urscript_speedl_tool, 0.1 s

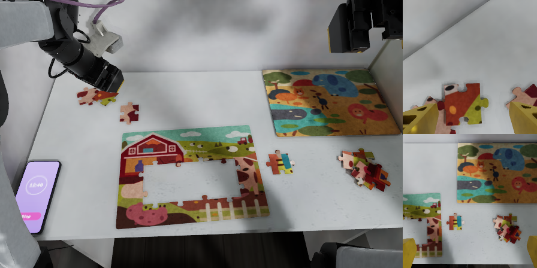R 248 250 326, -3 87 49, 100 -1 7, 94. L -225 511 503, 23 91 34, 86 -2 -51, 61. Camera 571, 2 83 56, 100 -2 0

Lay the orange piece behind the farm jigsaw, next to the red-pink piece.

speedl(in_tool([0.000, 0.000, 0.000, 0.00, 0.00, 0.00]), a=5) # right
rq_move(0) # right
speedl(in_tool([0.001, -0.001, -0.003, 0.00, 0.00, 0.00]), a=5) # left
rq_move(89) # left
